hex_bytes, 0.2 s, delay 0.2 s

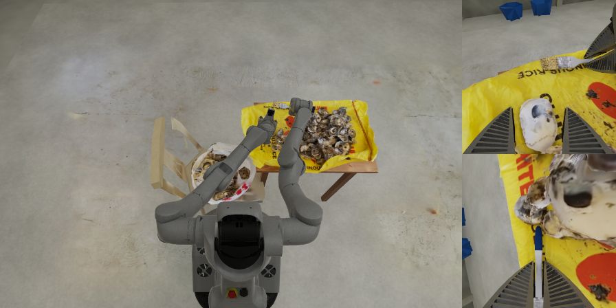R 360 1253 974, 6 79 61, -17 61 -78, 12. L 204 1239 872, 16 68 71, 96 6 -27, 77. Camera 1285, -1 89 46, 100 1 0

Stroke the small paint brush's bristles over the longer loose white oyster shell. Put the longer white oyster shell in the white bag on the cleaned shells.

800800800800800800FFF7F97DB81280C803805651
